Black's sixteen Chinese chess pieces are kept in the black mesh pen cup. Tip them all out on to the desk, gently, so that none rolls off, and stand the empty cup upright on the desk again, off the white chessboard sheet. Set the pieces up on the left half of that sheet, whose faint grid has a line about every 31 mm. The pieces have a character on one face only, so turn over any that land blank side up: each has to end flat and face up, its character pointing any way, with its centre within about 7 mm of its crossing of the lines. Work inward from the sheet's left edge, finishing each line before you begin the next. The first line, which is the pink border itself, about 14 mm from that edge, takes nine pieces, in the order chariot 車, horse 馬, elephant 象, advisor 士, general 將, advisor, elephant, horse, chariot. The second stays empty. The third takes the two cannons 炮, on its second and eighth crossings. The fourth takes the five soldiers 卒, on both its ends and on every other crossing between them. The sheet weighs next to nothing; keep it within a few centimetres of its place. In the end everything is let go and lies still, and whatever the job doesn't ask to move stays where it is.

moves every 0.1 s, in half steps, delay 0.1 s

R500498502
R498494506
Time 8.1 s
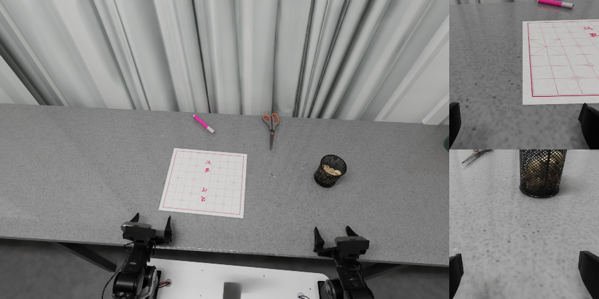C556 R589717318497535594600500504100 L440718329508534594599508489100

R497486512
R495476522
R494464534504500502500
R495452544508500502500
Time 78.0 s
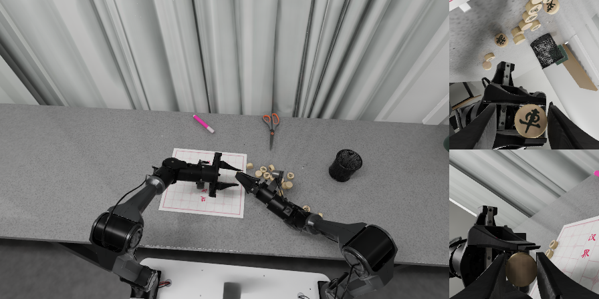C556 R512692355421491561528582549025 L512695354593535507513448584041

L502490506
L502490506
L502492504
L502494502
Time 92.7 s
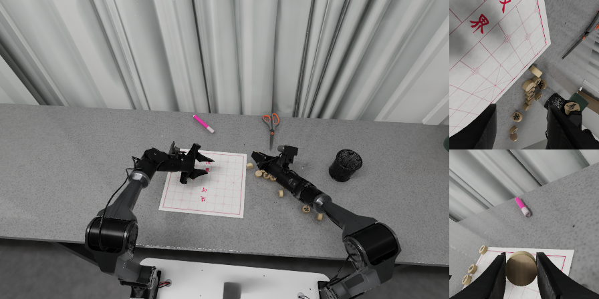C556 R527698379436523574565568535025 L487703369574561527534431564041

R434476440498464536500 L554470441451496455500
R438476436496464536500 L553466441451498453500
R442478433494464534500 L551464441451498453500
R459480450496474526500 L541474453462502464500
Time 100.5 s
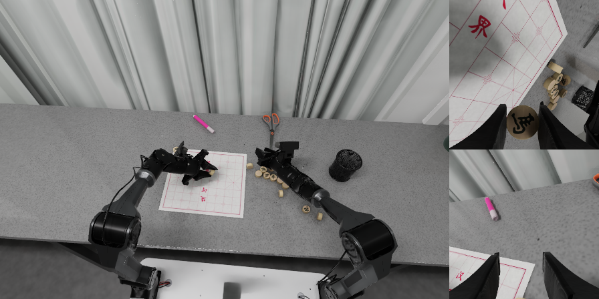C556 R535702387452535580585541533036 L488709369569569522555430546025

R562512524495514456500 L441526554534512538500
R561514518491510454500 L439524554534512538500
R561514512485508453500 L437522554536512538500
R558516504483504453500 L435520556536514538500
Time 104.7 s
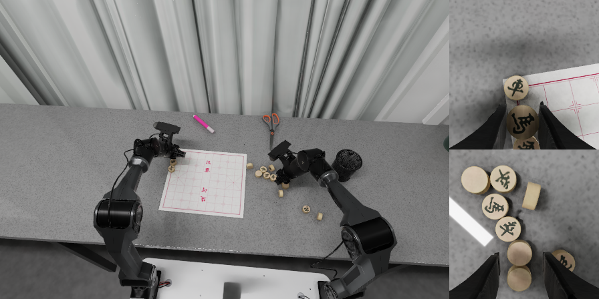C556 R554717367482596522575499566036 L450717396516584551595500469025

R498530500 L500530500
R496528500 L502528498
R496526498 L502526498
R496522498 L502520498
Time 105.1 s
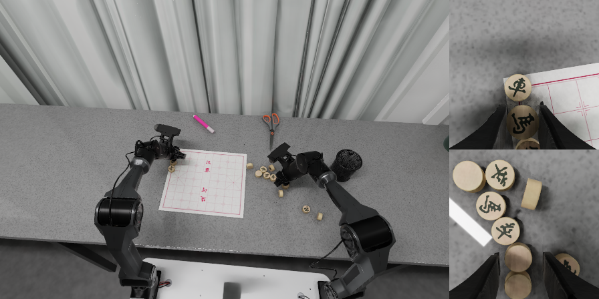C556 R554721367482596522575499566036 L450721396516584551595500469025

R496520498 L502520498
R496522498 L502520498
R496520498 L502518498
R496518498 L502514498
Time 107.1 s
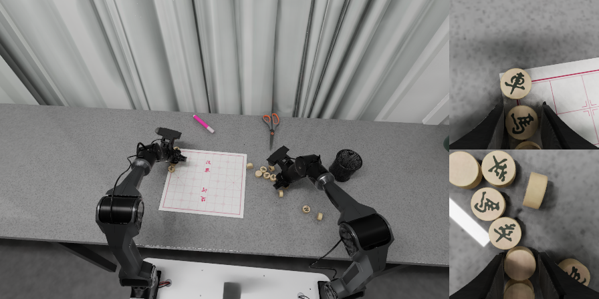C556 R554725367482596522575499566026 L451725396517585550595499469033

R500500500500500500494
R500500500500500500494
R500500500500500500495
R500478500500500500505 L500464500
R502454500 L500430498
R500448498 L500438498
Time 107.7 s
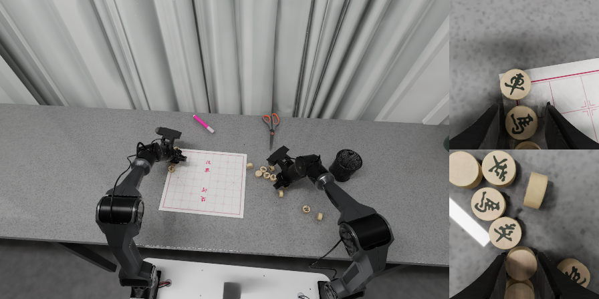C556 R554724367482596522575499566024 L451724396517585550595499469036

R500450498 L498458496
R502458498 L498482496
R504462500 L498490496
R504464500 L498490498
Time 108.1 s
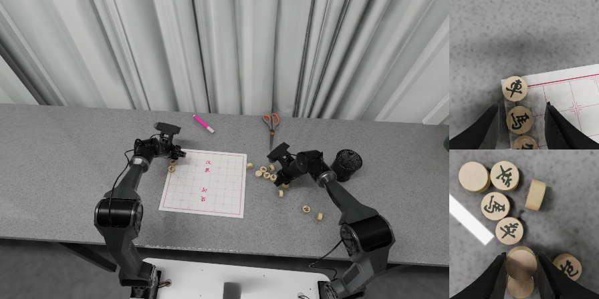C556 R554720367481596521574500567024 L451718396517585550595499469036

R502464500 L498488498
R504464500 L498490500
R504470500 L500492500
R504476500
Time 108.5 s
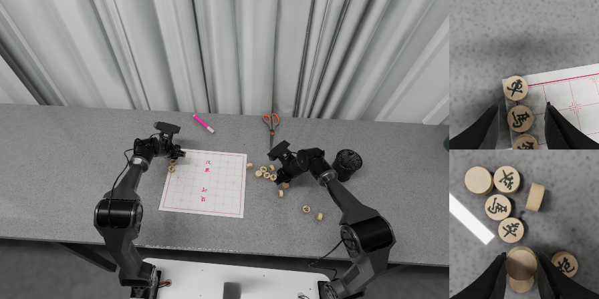C556 R554717367481596520574500567024 L451717396517585550595499469036

R504480500
R504480500
R504484502
R502490502
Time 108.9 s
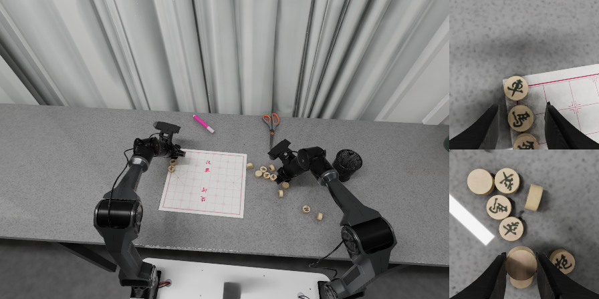C556 R554715367481596521575500567024 L451717396517585550595500469036

hold
hold
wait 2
R501500520510512503500 L513498487495494488505
R500500540522524505500 L526496474488486475505
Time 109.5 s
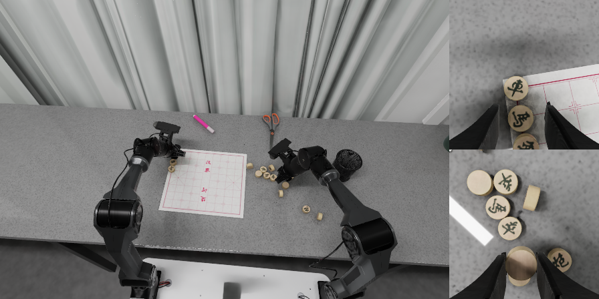C556 R554714367482596522575499566024 L451717396517585550595499469038

R497498556533530508500 L538496464484480465500
R498500560537532510500 L543500457480478461500
R492496561539530514500 L547502455477478459500
R488490561541528518500 L549502455475478459500
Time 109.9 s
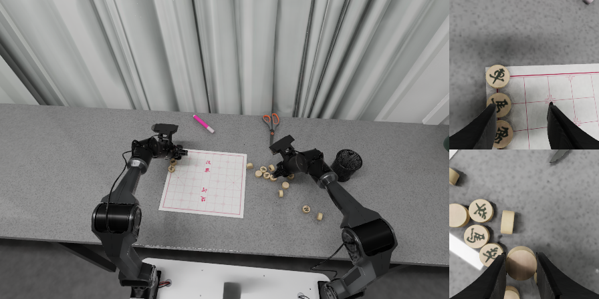C556 R554714375484591539585493552024 L455714392525585547596482480041

R479482557543524521500 L553500455475478459500
R473474556544520525500 L555500455473480460500
R465468548544514529500 L555500453472482460500
R461462544544512533500 L555498453471482458500
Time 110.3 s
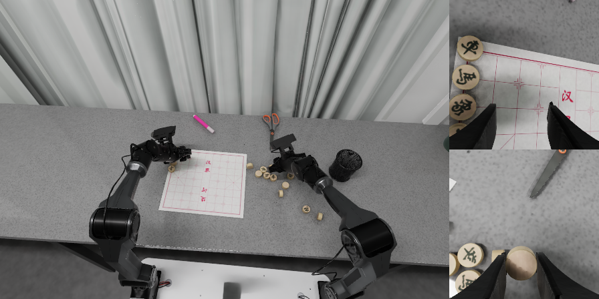C556 R551714382482579558593494537024 L462712386536583542592462496041

R452458537542506538500 L557496450469484458500
R446454529542502539500 L559496450469484458500
R439450520541496544500 L559494450467484458500
R433446512537494546500 L559494450465486458500
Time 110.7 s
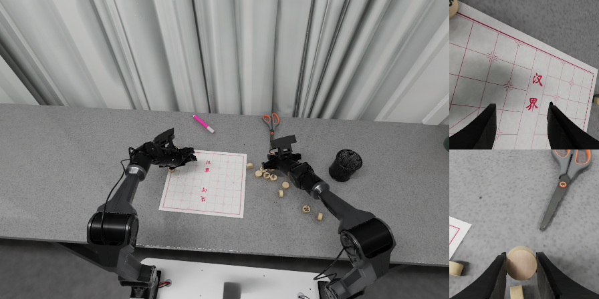C556 R545711387473564572595505530024 L468710380548580537583445512041

R430444502533488546500 L559490450465486456500
R430444494531486546500 L561490448465488456500
R427448482527482548500 L561486448463488456500
R426450476525478547500 L561484448461490456500
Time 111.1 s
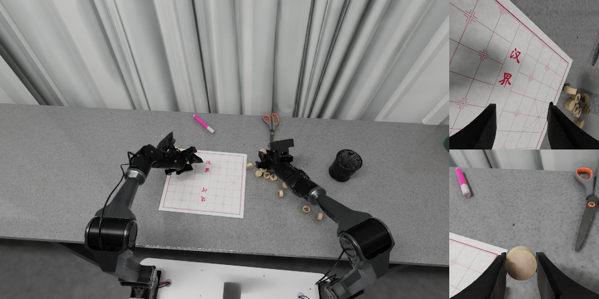C556 R536707387460547579592522534024 L475707374559574533568433528041

R428450468521476549500 L559482448461492456500
R428450462517474547500 L559480448459492454500
R429452456513472547500 L559478448459494454500
R431454450511470547500 L557474448459494454500
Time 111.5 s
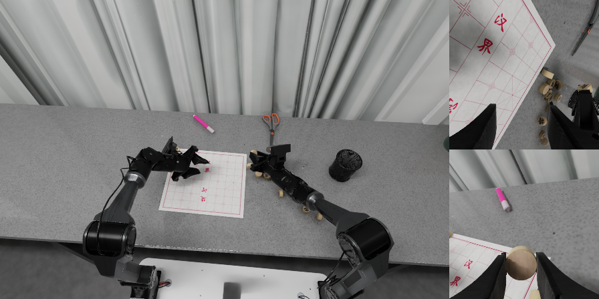C556 R526703383444531577581540542024 L481703369569566528552427544041

R434456444509468548500 L557472448459496454500
R438458440507468546500 L555470449457496453500
R442460437503468546500 L553466449455498453500
R446462433501466544500 L553464451455500453500
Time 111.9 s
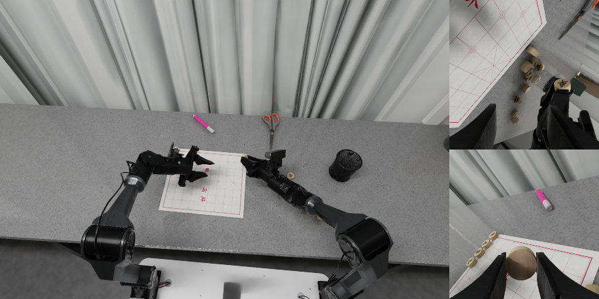C556 R517700375429518569564556552024 L487698364579556524534427559041

R461468452502476534500 L542474459466502464500
R467472454500476530500 L538476464468504466500
R471476456498478528500 L536476464468504466500
R471478454498478528500 L536474464468504464500
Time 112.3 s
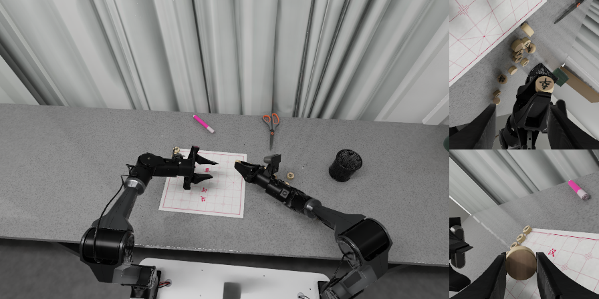C556 R511697368420508560549567556024 L491694361585548521521431570041

R478480465501482524500 L532480468474506470500
R480480467501484522500 L532488474480508475500
R484482469501486520500 L533494478485510481500
R486484471499486520500 L533498480485510483500
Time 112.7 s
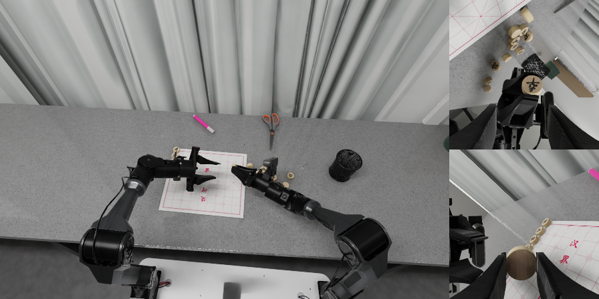C556 R509696363416503554539572557024 L493692359588543520515435574041

R486484473499486518500 L531500482487508483500
R486482473499486518500 L529502486487506485500
R486484473501486518500 L529504490487506485500
R488484473501488518500 L529506490487506485500
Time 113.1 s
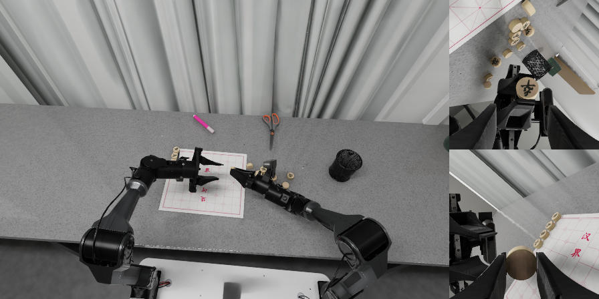C556 R507695360413501550533576557024 L496692358589542519515435574041

R491486481501490516500 L525506490487506485500
R493488486503492514500 L521506491485506487500
R495488490503494512500 L517506489485506487500
R495488490503496512500 L517506489485506487500
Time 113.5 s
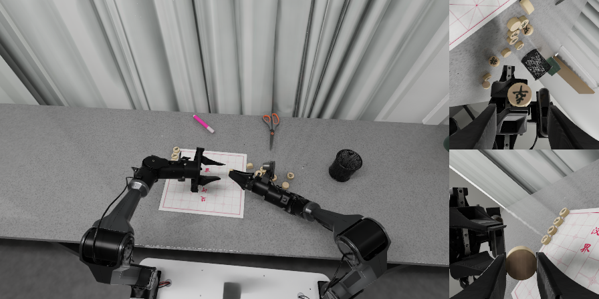C556 R506695358412499547529577557024 L497691358589541519515434574041

R495486490505496512500 L517506489485506487500
R498486492505496512500 L517506489485506487500
R500486496505498510500 L515504489487506489500
R500490498502500508500 L511500489491506491500
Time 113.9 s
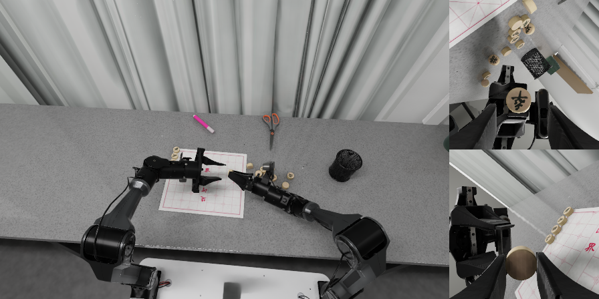C556 R506694357411497545526578557024 L498692358590540517513437576041

R500494500 L508498492496506494500
L504498494
L502498496
hold
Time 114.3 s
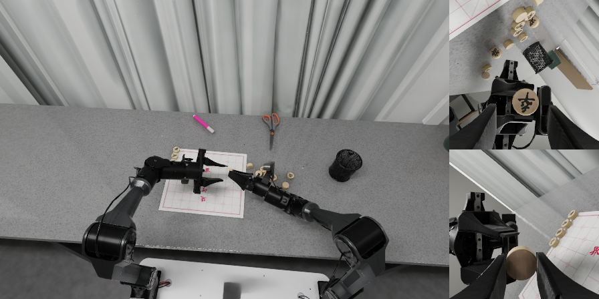C556 R506693357411494546524578558024 L499692357592538514513439578041

hold
hold
L512504503
L539512510
L549516515
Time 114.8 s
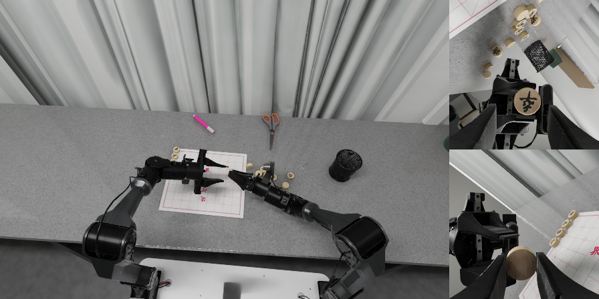C556 R506693357411494546524578558024 L501693356592537512514439578041

L533510518
L513502515504494502500
L501496512504496502500
L499494510
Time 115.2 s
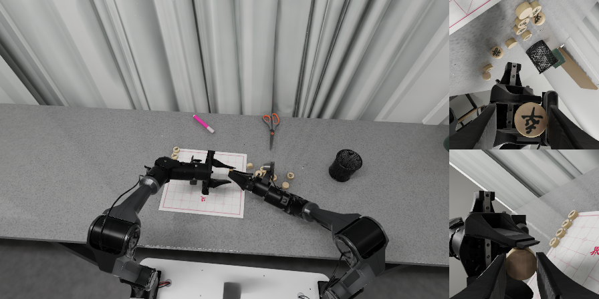C556 R506693357411494546524578558024 L506695357592537512514440579041

L498494508
L498496508
L498498508
L498498504
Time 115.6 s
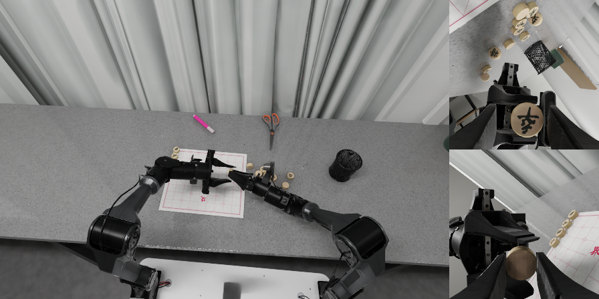C556 R506693357411494546524578558024 L506695358592537513514439578041

hold
hold
hold
L500500500500500500477
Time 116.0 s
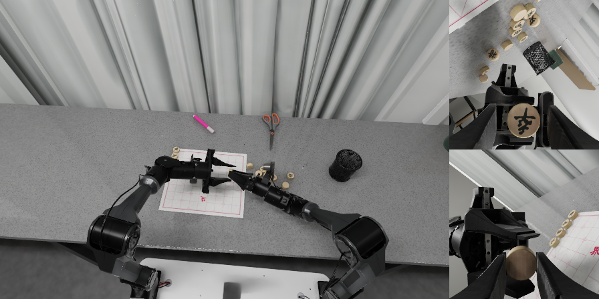C556 R506693357411494546524578558024 L506695358592537513514439578041

L500500500500500500477
L500500500500500500489
L500500500500500500494
L500500500500500500494
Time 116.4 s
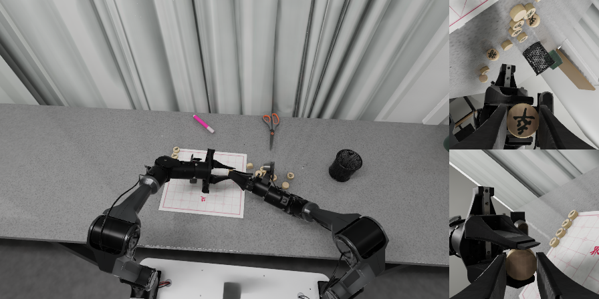C556 R506693357411494546524578558024 L506695358592537514514439578025

L500500500500500500494
L500500500500500500504
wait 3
R500498500500500500514
R500498500500500500512
R500500500500500500507
hold
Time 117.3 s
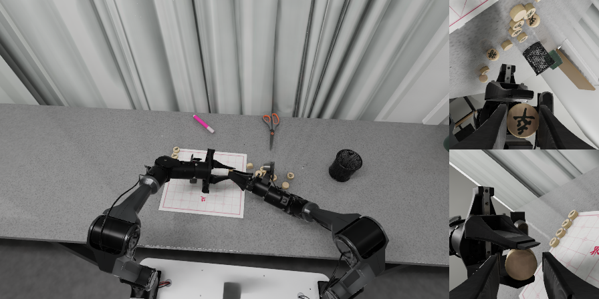C556 R506693357411494546524578558035 L506695358592537514514439578025

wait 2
R512500493 L488496497
R521502489 L478492495
R524510507501508490500 L464508502513502511500
R526512530503516480500 L454522507523504521500
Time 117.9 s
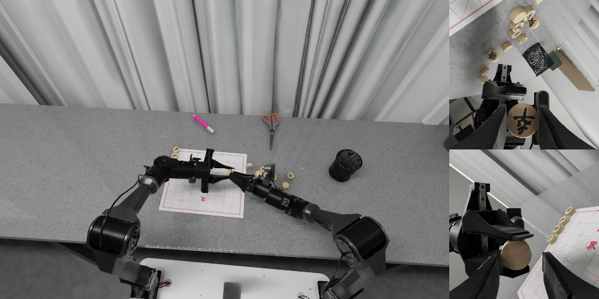C556 R507695357411495546525578557036 L504695359591538514514438577025

R527518544504522470500 L450534509532506530500
R529520554502526466500 L447542511536506534500
R535514556502528468500 L443544515536506536500
R539512556502528468500 L439544518538506538500
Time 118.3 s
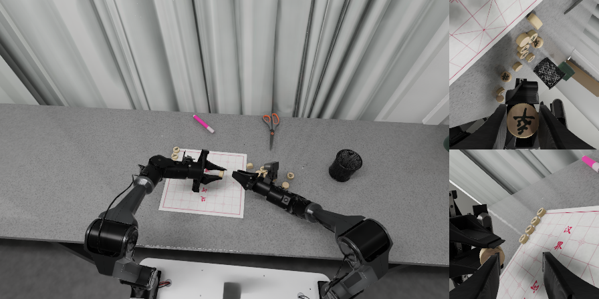C556 R511700362417510555543573553036 L497700360585549518527430566025

R543512553500526468500 L437542518536506538500
R545512551498526466500 L435540520536506540500
R549510545498526466500 L433538520536508540500
R553510541496526466500 L431538520537510542500
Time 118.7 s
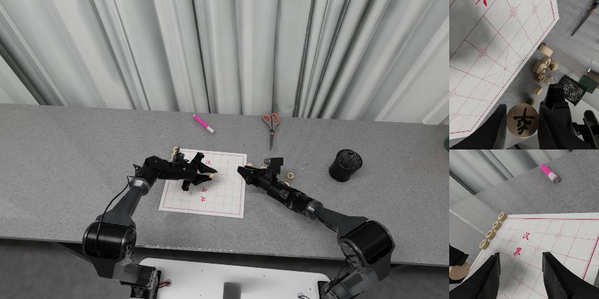C556 R517705370429526565563564544036 L488705363576560524544425550025

R556508535494524466500 L427536520535510542500
R558508531494524466500 L425536521535510542500
R562506526492522466500 L423532521535512544500
R563506522490522465500 L423530521535512546500
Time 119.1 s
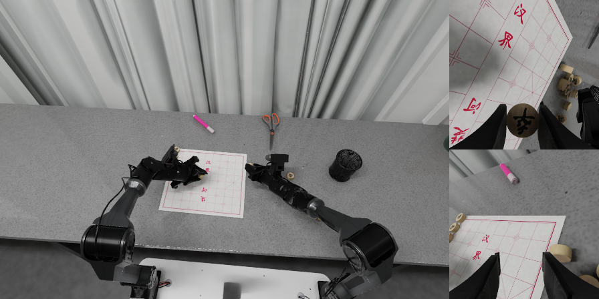C556 R525710374444542571579553531036 L479710365565570529561429533025

R569506514486522463500 L421528521533514546500
R575508507483522459500 L419526521533514546500
R574506502484520461500 L417524521531514548500
R570504496482516465500 L417522521531514548500
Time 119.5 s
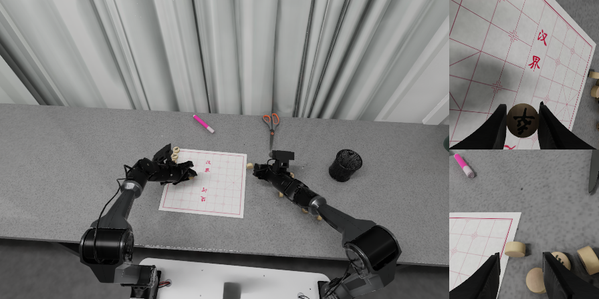C556 R535713376462558572591539516036 L469714367553577534578439516025

R565502488482514467500 L415518521531516548500
R565502484480514467500 L415516521529516550500
R567500478480514467500 L413514519529518550500
R567500474478512467500 L413510519529518552500
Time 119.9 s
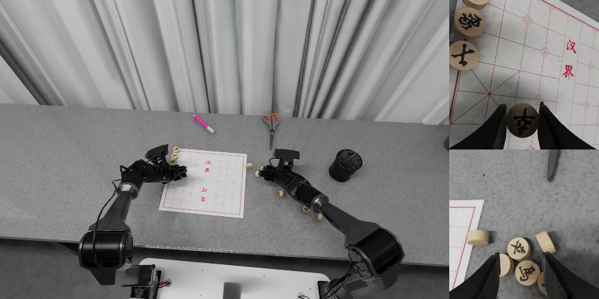C556 R543715373477571567597526505036 L459717368540583540590456500025

R551496483484508475500 L435506518522512539500
R549496481485508477500 L439502518520510537500
R549494479485508477500 L437502518520510535500
R551494477485508477500 L435500518520510537500
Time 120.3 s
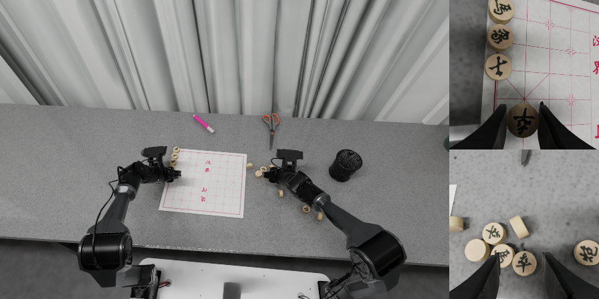C556 R549715369487579560599516499036 L451718369530585543595472488025

R541494483489506481500 L449498517518508529500
R539494486491504483500 L455498517516506527500
R537494486491504483500 L455496517516504525500
R539494484491504483500 L453496519516504525500
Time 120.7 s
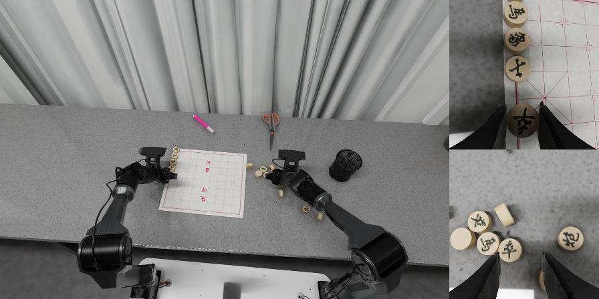C556 R552715366493583555599511497036 L447718369524586545597482482025

R539494484491504483500 L453496519516504525500
R539494484491504483500 L455496519518506525500
R539494486489506483500 L455494517518506525500
R537494488491506483500 L459494517515504523500
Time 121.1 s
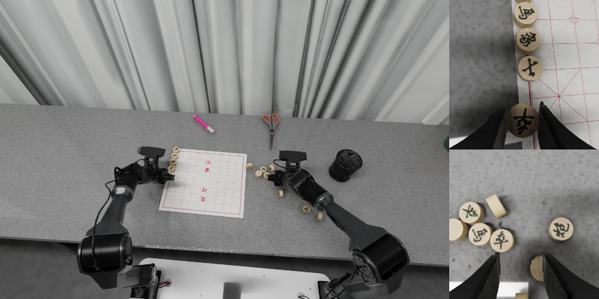C556 R554715364495586551600508496036 L443719369520586546597489477025

R535496490493504484500 L465494516513502519500
R532498494495504486500 L469494518513500515500
R530496496497502486500 L471492518513498513500
R530496496497504488500 L473494518513498513500
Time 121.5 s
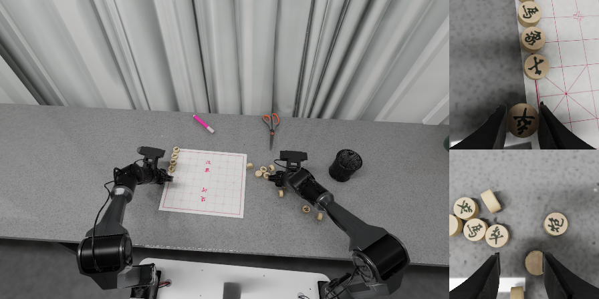C556 R555714363497587549600506495036 L442719369519586547597493475025

R530496496497504488500 L473494518513498513500
R530496496497504488500 L473494518513498513500
R524496499499502488500 L479492513511498511500
R516496501500500492500 L485494511506498508500
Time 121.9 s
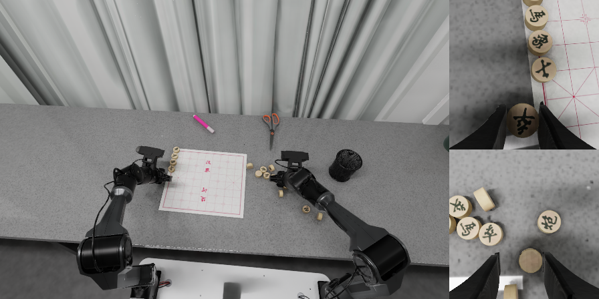C556 R556714363500588548600504494036 L440719371516586549597497475025

R510498501 L492496506
R504500500 L496498504
hold
hold
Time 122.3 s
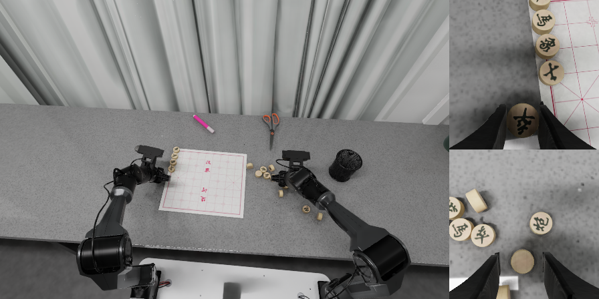C556 R558714363502588548600501493036 L439718371513585551597500475025

hold
hold
R500516500
R502532502
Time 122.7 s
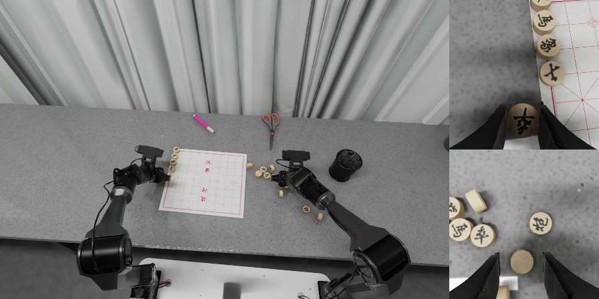C556 R558714363502588548600501494036 L439718371513585551597500476025

R500530502
R500536502 L500512500
R500540502 L500522500
R500542500 L500526498
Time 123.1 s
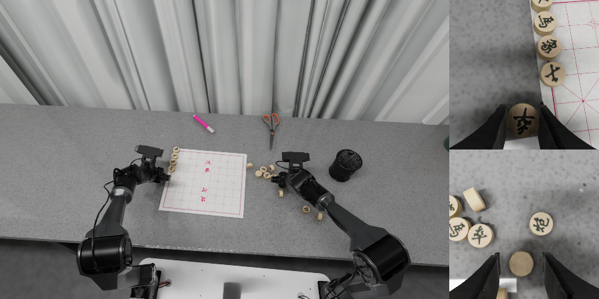C556 R558716363502587549600501495036 L438718372512585552597501476025

R500540500 L502528498
R500536500 L502528498
R500534500 L502530498
R500530500 L502524496
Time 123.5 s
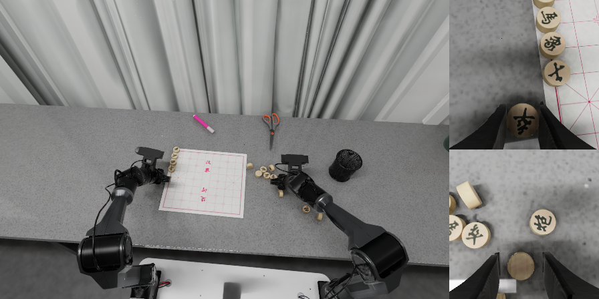C556 R558720363502587549600501495036 L438721372512584553597501476025

R500530500 L502524496
R500532498 L502524496
R502530498 L502524496
R502528498 L502520496
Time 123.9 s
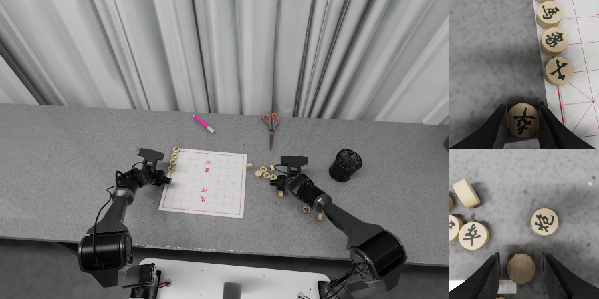C556 R558722363502587549600501495036 L438723372512584553597501476025

R500522498 L502516496
R500520498 L502514496
R500518498 L502512496
R500518498 L502512496
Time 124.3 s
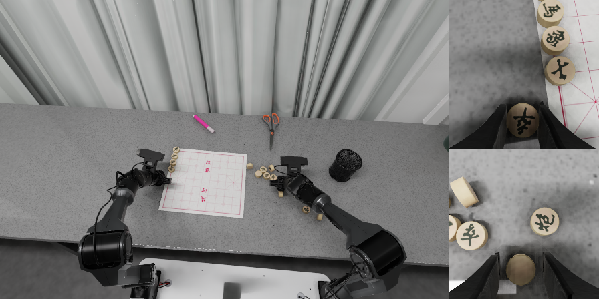C556 R558723363502587549600501495036 L438724372512584553597501476025

R500516498 L502510496
R502510498 L502506496
R502504498 L500504498
hold
